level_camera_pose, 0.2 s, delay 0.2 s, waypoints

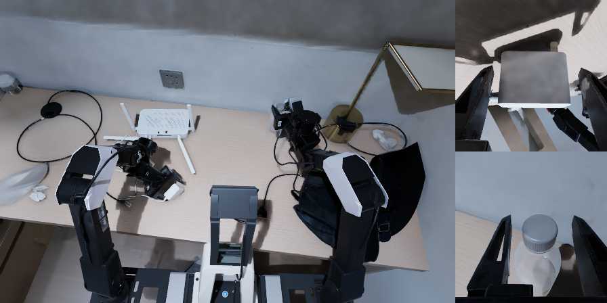R 203 747 589, -24 22 95, 97 0 25, 53. L -172 894 335, 55 83 -12, 68 -35 65, 72. Camera 926, 2 88 48, 100 -2 0
R551687397476522595597500525053 L457723334555583488568465565072

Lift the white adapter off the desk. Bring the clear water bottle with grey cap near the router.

R550688398476522595597500525015 L457724333554583487568466565040
